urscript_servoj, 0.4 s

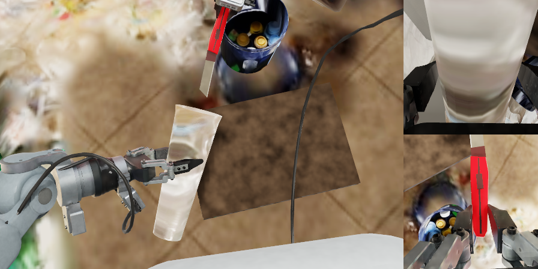R joints 25 63 -68 70 11 30 -79, 519 -67 379, -17 20 -96, 34 93 14, 18. L joints 68 -37 5 -104 109 -29 -31, 293 24 284, 15 -92 -36, 48 39 -79, 75. Camera 111 26 1202, 23 -3 -97, -13 -99 0
servoj([0.4346, 1.1068, -1.1791, 1.2142, 0.1908, 0.5250, -1.3782]) # right
rq_move(211) # right
servoj([1.1816, -0.6411, 0.0945, -1.8209, 1.9033, -0.5105, -0.5356]) # left
rq_move(66) # left

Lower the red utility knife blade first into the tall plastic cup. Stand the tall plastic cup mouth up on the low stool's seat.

servoj([0.4325, 1.1014, -1.1862, 1.2477, 0.1877, 0.4917, -1.3725]) # right
rq_move(254) # right
servoj([1.1816, -0.6405, 0.0926, -1.8227, 1.9013, -0.5108, -0.5356]) # left
rq_move(170) # left
